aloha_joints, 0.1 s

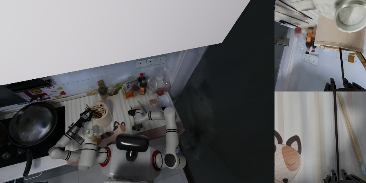R joints 94 89 -157 -87 -85 -68 248, 264 -20 12, 0 3 -100, 33 -94 -2, 18. L joints 5 -116 4 113 72 108 36, 287 324 284, 89 -45 -5, 44 88 -19, 25. Camera -86 -19 1251, 51 2 -86, 8 -100 2
[0.079, -2.028, 0.071, 1.976, 1.251, 1.888, 0.626, 0.40, 1.639, 1.557, -2.735, -1.514, -1.491, -1.183, 4.337, 0.29]

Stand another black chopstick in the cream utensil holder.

[0.079, -2.028, 0.071, 1.974, 1.251, 1.888, 0.625, 0.42, 1.638, 1.566, -2.737, -1.500, -1.487, -1.187, 4.330, 0.11]
